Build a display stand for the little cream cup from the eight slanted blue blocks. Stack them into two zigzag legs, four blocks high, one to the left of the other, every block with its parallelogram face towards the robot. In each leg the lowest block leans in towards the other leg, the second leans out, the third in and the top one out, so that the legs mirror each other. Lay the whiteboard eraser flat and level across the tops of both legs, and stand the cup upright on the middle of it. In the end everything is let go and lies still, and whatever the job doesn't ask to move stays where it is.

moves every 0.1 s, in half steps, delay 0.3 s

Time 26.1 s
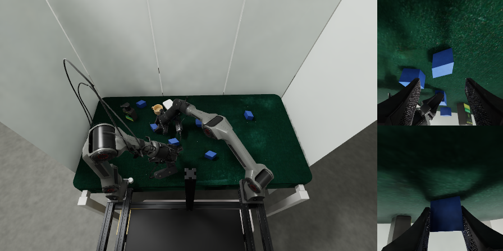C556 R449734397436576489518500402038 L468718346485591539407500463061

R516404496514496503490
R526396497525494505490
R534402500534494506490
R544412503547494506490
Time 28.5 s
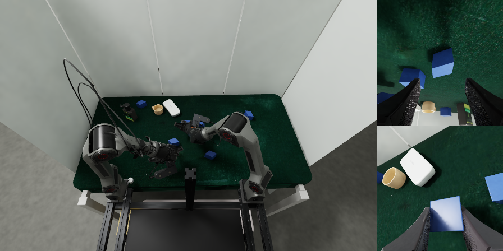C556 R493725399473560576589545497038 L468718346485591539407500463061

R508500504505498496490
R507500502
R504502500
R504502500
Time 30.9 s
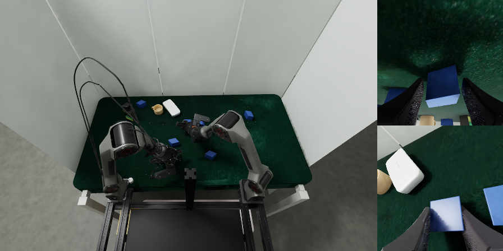C556 R495733407474558577591542499038 L466733351483590540407498464053

R498498501500500500509 L503502501499500498487
L500500500499500498490
L500500500499500498490
L502500499499500498490
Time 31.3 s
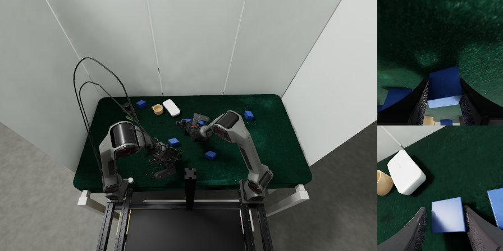C556 R494733407473558577591542499050 L466734351483590540407499463038

hold
hold
hold
hold
R501492487
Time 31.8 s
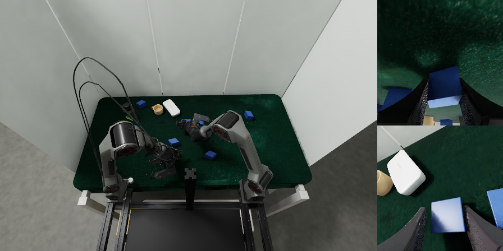C556 R494733407474558577591542499050 L466734351484590539407499463038

R506484476
R516470456
R520460439
R532448431497500499500 L500480500
R542440429497498497500 L500460500
R569442434492494496500 L510430511508488493490
R590448437485488495500 L517408522515474488490
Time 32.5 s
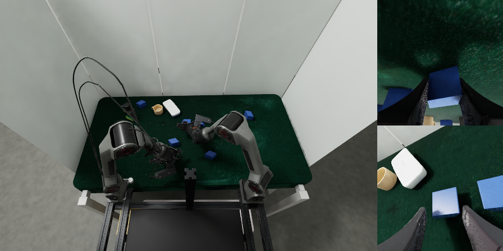C556 R496729400474559576591542499050 L466733351484591539407500463038

R612456439480486492500 L535402538526454473490
R624460443481484490500 L548404548533440462490
R632464442482486487500 L560412557539424449490
R636468441484488487500 L567414565542418442490
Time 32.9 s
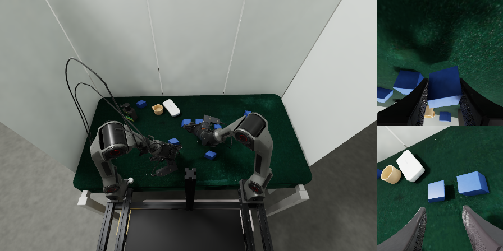C556 R507717390472563573591542499050 L469724353487590542410508457038

R642474439487492481500 L571422570545416436490
R647480437487496477500 L573434569544416435490
R649486436487500471500 L573450571544418435490
R648492434484504468500 L575460570543418433490
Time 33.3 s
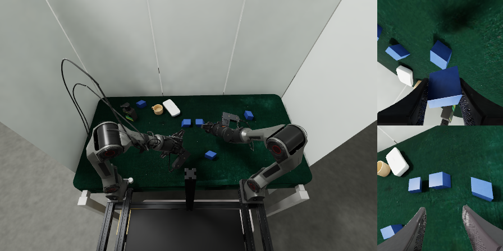C556 R529709382471570565592538500050 L478711362492583556442541430038

R643500436480510463500 L576474572544420430490
R637504438475512462500 L576482572546422428490
R615508447475512467500 L576496572548426422490
R595504458477510472500 L578504571549428420490
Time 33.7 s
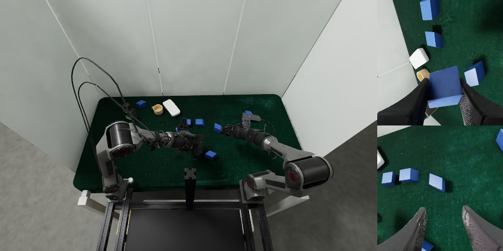C556 R554704374482577561597525498050 L491705374491571570497570429038

R567500473482506481500 L578514571550434417490
R549498482486504486500 L575518570550440417490
R526498490493502492500 L565520566547450425490
R515498494496502495500 L553520561543460431490
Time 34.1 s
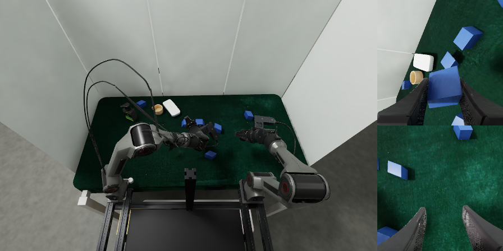C556 R572705366499586551599508489050 L504708385487557581553573457038

R507500497 L535516549533472451490
R506498498 L520512542524480466490
R504498499 L508498527515488484490
L502488516512492491490
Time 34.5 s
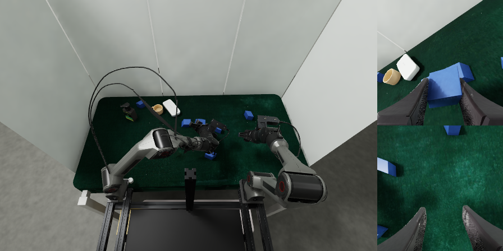C556 R576705364503588547599503488050 L515716395486544589586550489038

L500480511509494497490
L499476509509494497490
L498478507507494497490
L498478507508494499490
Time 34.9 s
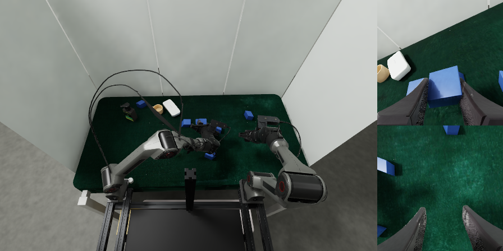C556 R576705364504588547599502488050 L517719398485541590591542495038

L498482505506496500490
L499490503
L500496500
hold
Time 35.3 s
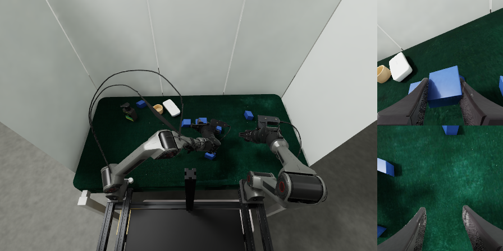C556 R577705364504588547599502487050 L517718399484539591591541498038

hold
hold
hold
L502508516
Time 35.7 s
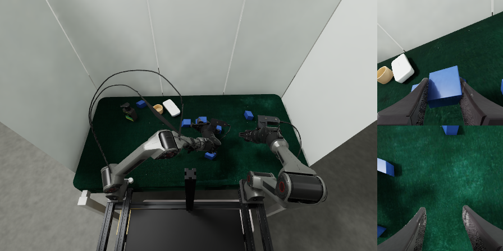C556 R577705364504588547599502487050 L516717399483538591591541499038

L501518532
L500526540
L499532539498502501490
L502532527
L504530516496506500490
L507526508
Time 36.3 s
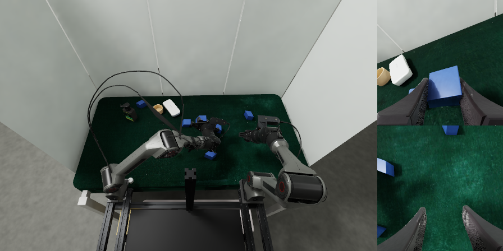C556 R577705364504588547599502487050 L516719404482537591591541501038

L508522504
L505516502
L505510502
L505504502
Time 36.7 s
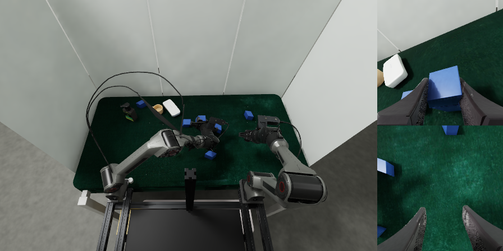C556 R577705364504588547599502487050 L516723406483538591591542499038

L504502500
L503504501
L503504501
L503502501500500500523
L501502502500500500523
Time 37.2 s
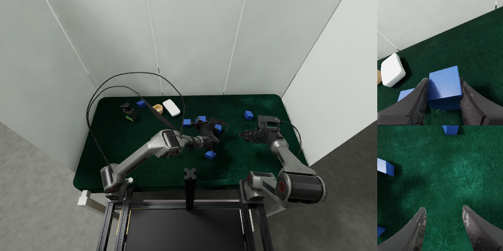C556 R577705364504588547599502487050 L516724406484538591591541499038

L500502500500500500515
hold
hold
hold
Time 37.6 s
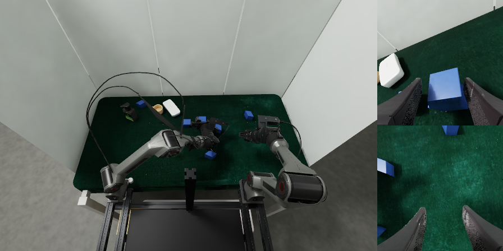C556 R577705364504588547599502487050 L517724406484539591591541498058

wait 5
L501496487
L504490475
L506480453
L512466434
R495500504500488494510 L511458426
R491500505500476489510 L508454429499496496500
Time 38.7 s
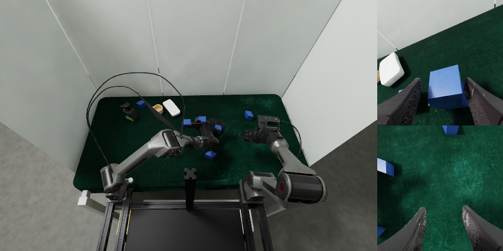C556 R577705364504588547599502487050 L516725405484539591591542498059

R481498511500456477506 L483452453496488495500
R474498516499440468500 L463448475493482494500
R466496523498424460500 L429438505492474490500
R461498527497410452500 L403430527489466487500
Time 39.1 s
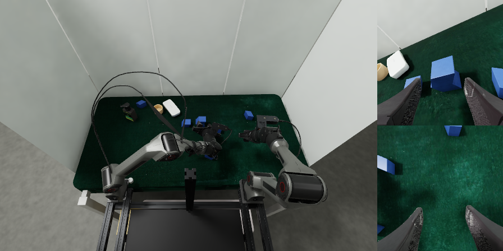C556 R576705364504588547600499494059 L519720395485539591591541498059

R456500531498402448500 L376428552489456481500
R456502531499400445500 L361428567487450477500
R454502532501398444500 L354440571488446473500
R452504533501398444500 L349450571488444473500
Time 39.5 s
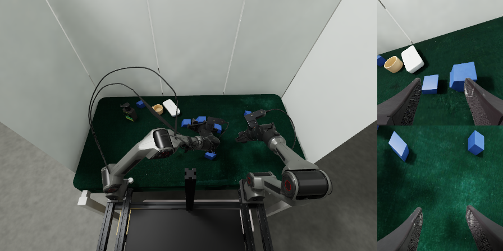C556 R570704367503588547591478536060 L509710396476544587593535509059

R451506533500398442500 L349468571488442473500
R451508533500398442500 L349480571487442471500
R451512533500400442500 L354494573489442470500
R451514533500400442500 L357504574491442469500
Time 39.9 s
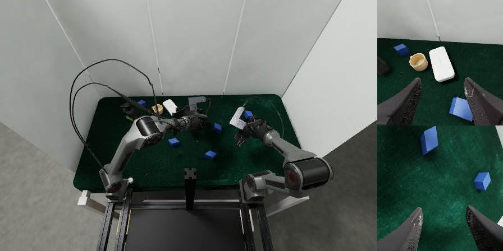C556 R563704372502588548546457578060 L485700409458553574591521536059

R450518531500400442500 L361520573493444470500
R450522531498400443500 L364538572491446471500
R448526532497398441500 L376556567493452475500
R448528532497398441500 L387566563495458476500
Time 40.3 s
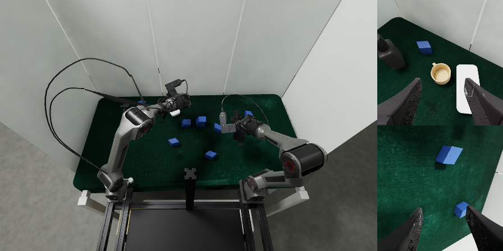C556 R555705377503588548483453587060 L460699423446564554576509565059

R448530532498402443500 L414568549497470482500
R450534531499406445500 L436566541500482483500
R455536529499418451500 L464552530502490489500
R462538525499428458500 L485540523503496490500
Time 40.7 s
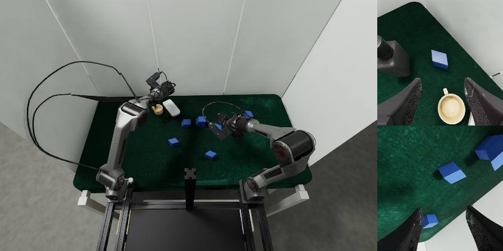C556 R548709382505587549426470561060 L437708434441573536555503584059

R472540521500448470500 L499522515504500492500
R479542518499462479500 L508508510502502495500
R487530511498480490500 L508500505
R491518505499490496500 L506500504
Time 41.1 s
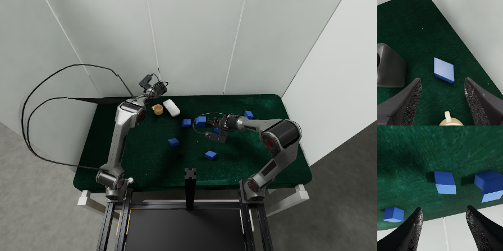C556 R541714387506586550403494522060 L429718438442575531548501587059

R494510500 L506500504
R496508500 L506500504
R497508497 L506500504
R497508497 L505500502
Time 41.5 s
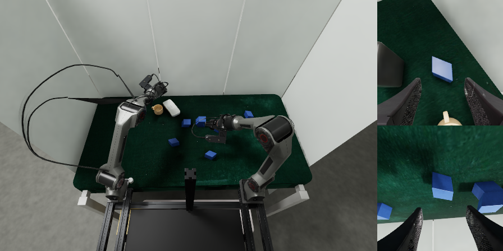C556 R540718389506586551401500511060 L430718439443575532549500587059

R497508497
R499506498
R499504498
hold
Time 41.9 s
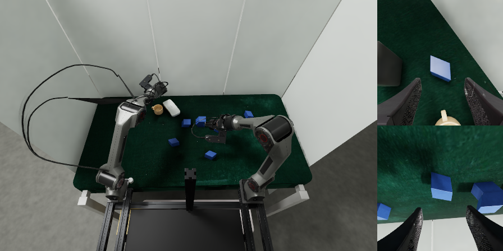C556 R540718389505586551401500510060 L430718439444576532549499587059

hold
R504518505
R506534511
R507552519
R512564521502500499500
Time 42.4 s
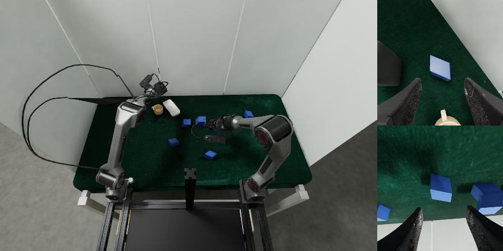C556 R539719389505586550400500510060 L430718439444576532549499587059

R511562519
R511556517
R507542514500502500492
R509532512500502500492
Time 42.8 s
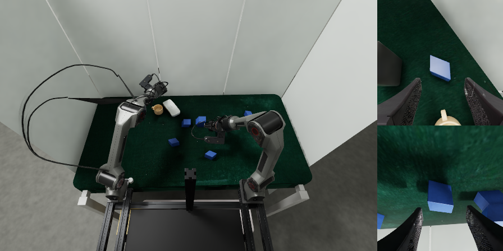C556 R539727392505586551400500509060 L430718439444576532549499587059

R508516510500502500495
R505504509
R505498507
R505498507
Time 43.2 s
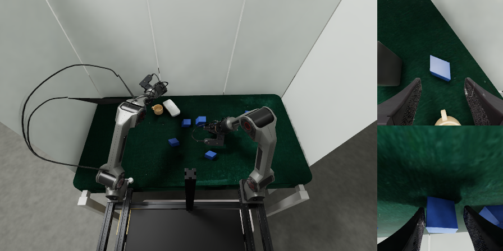C556 R540734394504586551400500508053 L430718439444576532549499587059

R505498507
R505498507
R504498505502502499475
R503498503502502499475
R503498501502502499487
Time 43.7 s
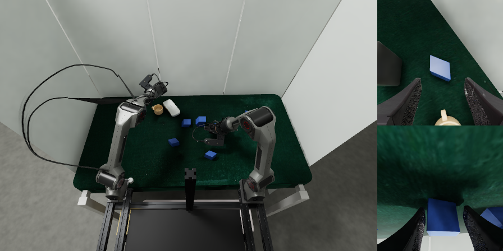C556 R540735394504586551400500508053 L430718439444576532549499587059

R503498501502502499490
R503498501500500500491
R503498501499500498491
R503484501502500499490
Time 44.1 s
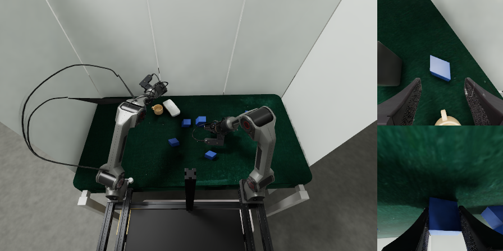C556 R540735395504586551400499509038 L430718439444576532549499587059

R500470500
R496434501514504508490
R494404502522508513490
R485384499529520527490
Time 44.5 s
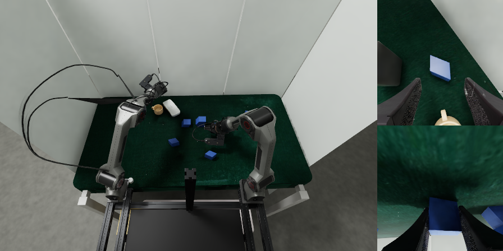C556 R540734394504586551400499508038 L430718439444576532549499587059

R475380495534532539490
R458390490532550558490
R448398492530562570490
R438414493524572583490
